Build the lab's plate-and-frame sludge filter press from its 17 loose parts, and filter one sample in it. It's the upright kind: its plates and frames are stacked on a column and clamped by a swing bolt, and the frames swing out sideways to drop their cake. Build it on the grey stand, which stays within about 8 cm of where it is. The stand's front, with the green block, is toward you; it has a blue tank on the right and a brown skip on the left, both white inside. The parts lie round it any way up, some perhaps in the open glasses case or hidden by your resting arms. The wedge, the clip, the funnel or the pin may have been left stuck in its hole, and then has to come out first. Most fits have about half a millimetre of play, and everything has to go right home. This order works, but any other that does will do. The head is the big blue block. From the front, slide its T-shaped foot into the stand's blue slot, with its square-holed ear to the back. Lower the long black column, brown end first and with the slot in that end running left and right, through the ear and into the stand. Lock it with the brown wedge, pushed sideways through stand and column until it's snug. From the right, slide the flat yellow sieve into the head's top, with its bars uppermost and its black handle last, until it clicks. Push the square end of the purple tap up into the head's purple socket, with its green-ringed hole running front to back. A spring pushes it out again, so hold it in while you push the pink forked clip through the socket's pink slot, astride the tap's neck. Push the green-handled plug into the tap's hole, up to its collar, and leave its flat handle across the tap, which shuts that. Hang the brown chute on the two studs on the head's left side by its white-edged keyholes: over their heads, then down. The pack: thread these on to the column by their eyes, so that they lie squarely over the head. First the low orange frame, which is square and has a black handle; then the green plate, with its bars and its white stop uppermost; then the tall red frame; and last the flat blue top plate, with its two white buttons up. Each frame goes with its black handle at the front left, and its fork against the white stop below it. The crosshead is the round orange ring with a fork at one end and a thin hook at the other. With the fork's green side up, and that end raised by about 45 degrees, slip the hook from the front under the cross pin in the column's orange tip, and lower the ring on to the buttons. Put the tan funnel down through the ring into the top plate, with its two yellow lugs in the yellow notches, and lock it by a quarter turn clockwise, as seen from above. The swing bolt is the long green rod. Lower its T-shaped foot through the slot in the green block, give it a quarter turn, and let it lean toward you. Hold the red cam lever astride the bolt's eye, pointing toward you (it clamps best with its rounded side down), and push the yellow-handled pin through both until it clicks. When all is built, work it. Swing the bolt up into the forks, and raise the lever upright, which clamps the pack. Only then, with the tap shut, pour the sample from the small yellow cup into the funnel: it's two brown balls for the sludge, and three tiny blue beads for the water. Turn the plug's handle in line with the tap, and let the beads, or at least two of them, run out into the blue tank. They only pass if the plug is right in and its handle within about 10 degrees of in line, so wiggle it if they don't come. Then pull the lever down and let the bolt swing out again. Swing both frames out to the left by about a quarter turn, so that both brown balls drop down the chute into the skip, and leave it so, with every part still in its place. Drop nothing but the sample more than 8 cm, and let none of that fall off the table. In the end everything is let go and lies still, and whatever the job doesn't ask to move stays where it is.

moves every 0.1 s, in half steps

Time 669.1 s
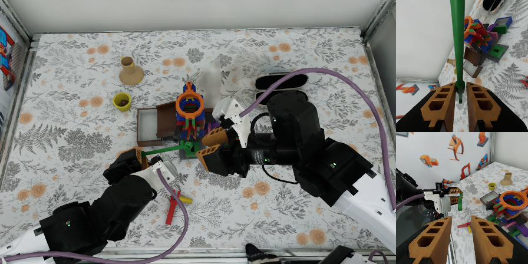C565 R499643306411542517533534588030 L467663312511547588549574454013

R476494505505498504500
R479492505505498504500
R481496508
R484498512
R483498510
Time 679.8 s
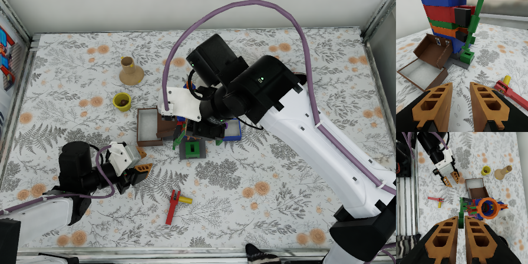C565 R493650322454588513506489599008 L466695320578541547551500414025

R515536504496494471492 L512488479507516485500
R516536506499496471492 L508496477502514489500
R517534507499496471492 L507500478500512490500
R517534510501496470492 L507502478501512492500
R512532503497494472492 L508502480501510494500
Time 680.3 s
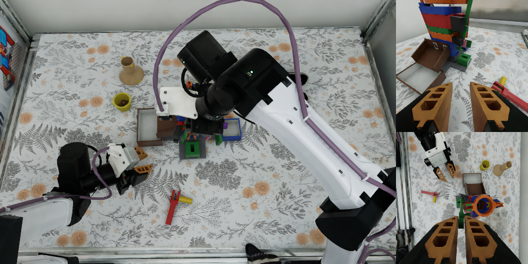C565 R494651325463591516502483599008 L467695318582537544548499412025

R512536496495494472492 L505498487500506497500
R513538491495494472492 L503496493
R515542490491494474492 L500496497
R516546491493496476492
R517550493491498477492
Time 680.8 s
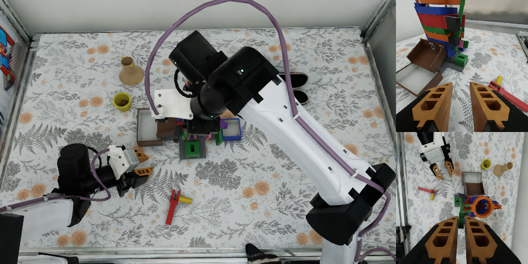C565 R493652326467593517497481598008 L467695317583535542546498411025

R519546492490500480492
R520548493489502478492
R520548493488502479492
R520546493489502481492
R520546493489502481492 L500506500
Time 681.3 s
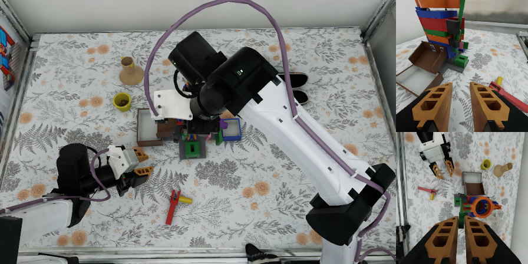C565 R493652326467593517496481598008 L467694317583535543546500411025

R520546493489502481492 L500506500
R520544493489502481492 L500506500
R520538493490502483492 L500506500
R520526490492502486492 L500506500
R521514488495502489492 L498506501
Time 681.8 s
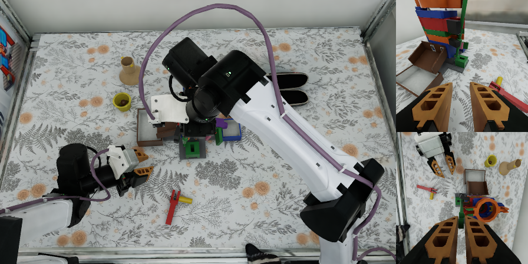C565 R492657326471594515495483598008 L467694317583535543546500411025

R522506489496502491492 L498506501
R520504490497502492492 L498504501
R520502493497502492492 L498504501
R519500492497502492492 L498504501
R519500492497502492492
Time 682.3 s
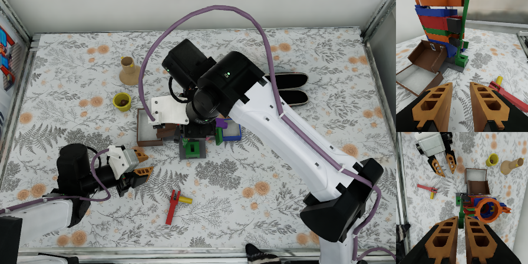C565 R492657325472595514495484599008 L467694317583535543546499411025

R517500493498502494492
R517500493498502494492
R515498494497502495492
R514498492
R511498495
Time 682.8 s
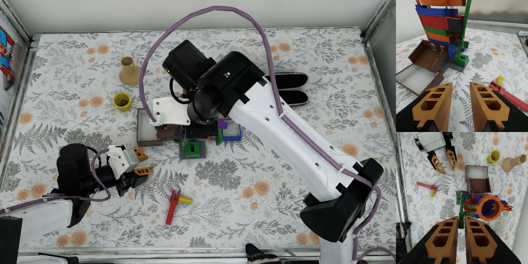C565 R494658325474596514495484599008 L467694317583536543546500411025

R507496495
R507496495
R497492502
R460484516508498521492
R442480519511496526492
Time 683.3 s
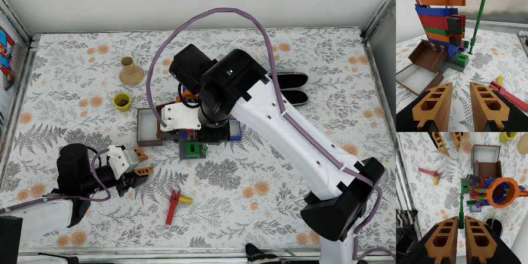C565 R503660322487599509496490599008 L467694317583536543546499411025

R500500500500500500492
R500500500
hold
R489498508503500505492
R484496512505500507492
R482496513507500507492
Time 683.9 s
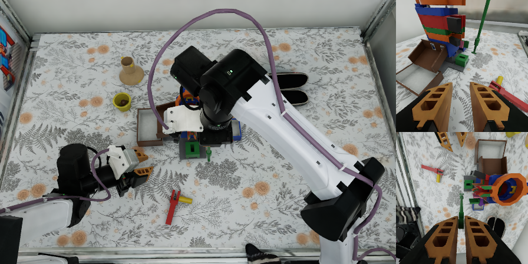C565 R504660320490599506495493600008 L467694317583536543546499411025

R483496514507500507492
R483496514507500507492
R483496514507500507492
R487496512505500507492
R488496511505500507492
R491498509
R493498505
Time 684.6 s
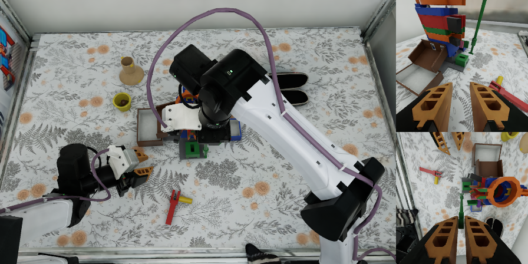C565 R503660322488599509496491599008 L467694317583536543546499411025

R496500501
hold
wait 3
R502498496501500502492
R501494494504502502492
R501490494506502505492
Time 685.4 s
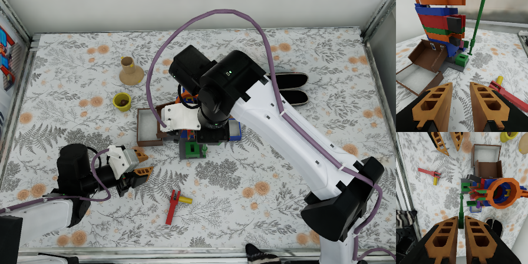C565 R502661322488599509496490599008 L467694317583536543546499411025

R501482494510504507492
R502476496511504509492
R499476496513504511492
R492482499513502508492
R487488499513502508492
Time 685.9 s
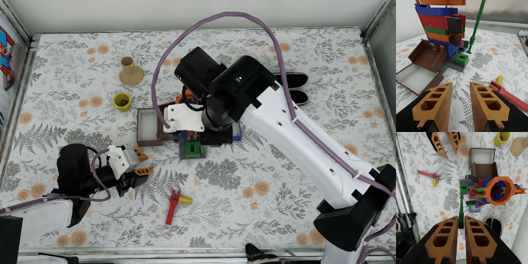C565 R503659321483598514498486599008 L467694317583536543546499411025

R481490501515500507492
R478492501513500505492
R480488502515500507492
R480488502515502507492
R483488504512502506492
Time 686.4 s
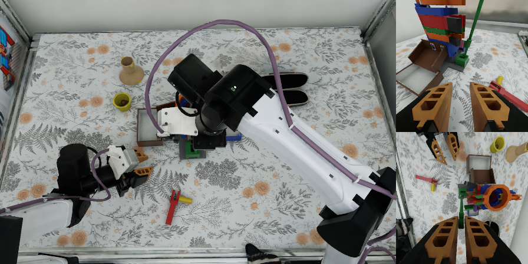C565 R499660321480596518498481598008 L467694317583536543546499411025

R481488508511502505492
R484488509508502504492
R487490507507502503492
R490492507507500503492
R490494507507500503492
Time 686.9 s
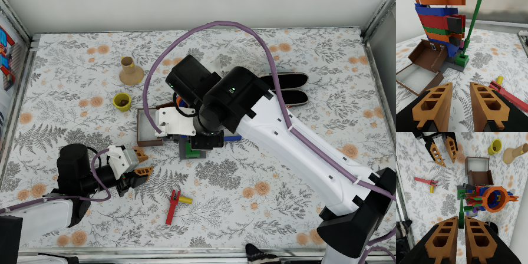C565 R498659322479596520499480598008 L467694317583536543546499411025

R490496507507500503492
R492496506
R494498502
R496498501
R496498501
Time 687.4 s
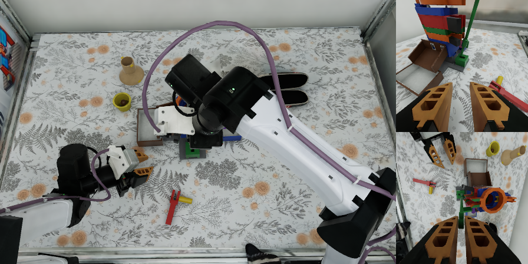C565 R497659322478595521499479598008 L467694317583536543546499411025

R496498501
hold
hold
hold
hold
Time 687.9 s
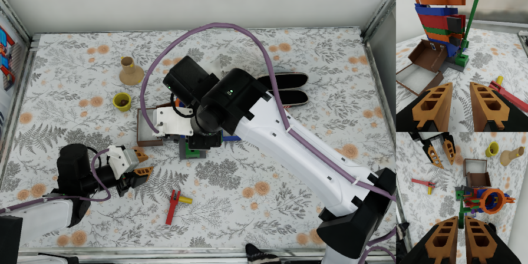C565 R497659322479595522499477597008 L467694317583536543546499411025

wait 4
R503498498
R505498497
R507498495
R507500495
R505502497
